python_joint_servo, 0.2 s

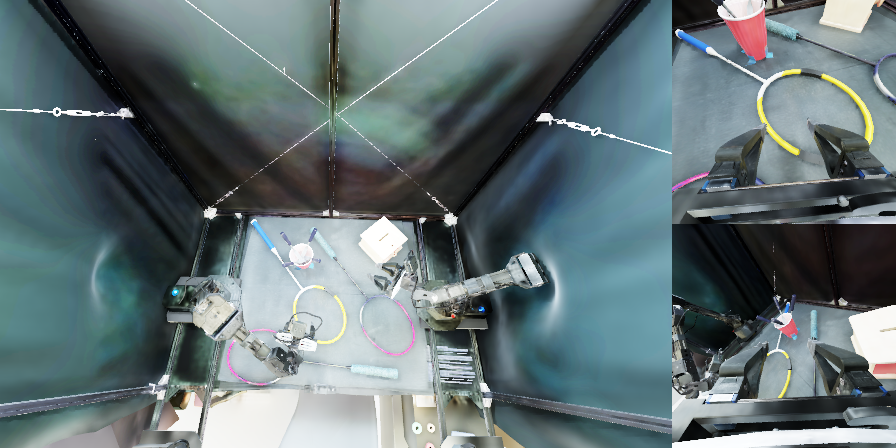R joints 13 -42 65 -98 43 142, 75 -166 253, 49 84 -22, 70 -53 -48, 58. L joints -37 31 11 47 83 -135, -85 98 59, 80 -14 -58, -21 -98 -5, 58. Camera -234 -14 1242, 45 -1 -89, 2 -100 2
right.servo_j([0.234, -0.732, 1.139, -1.706, 0.757, 2.486])
right.gripper.move(0.058)
left.servo_j([-0.642, 0.538, 0.193, 0.823, 1.447, -2.359])
left.gripper.move(0.058)

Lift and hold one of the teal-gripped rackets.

right.servo_j([0.284, -0.695, 1.128, -1.685, 0.782, 2.475])
right.gripper.move(0.032)
left.servo_j([-0.625, 0.519, 0.194, 0.810, 1.445, -2.277])
left.gripper.move(0.038)
